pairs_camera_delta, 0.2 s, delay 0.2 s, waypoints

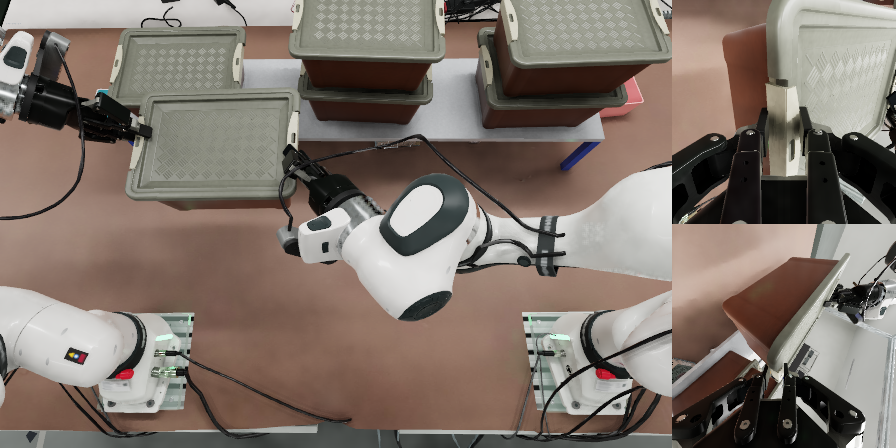R -69 -119 692, -51 -62 60, -61 -24 -76, 26. L -351 -162 725, 75 21 63, 66 -23 -71, 27. Camera 1036, -3 -32 -95

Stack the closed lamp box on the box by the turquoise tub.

R: position x=-39 y=-1 z=-5 rotation rx=-1.8 ry=+1.1 rz=+1.1 grip=-26 | L: position x=-35 y=-3 z=-12 rotation rx=-0.6 ry=+1.4 rz=+0.6 grip=-27
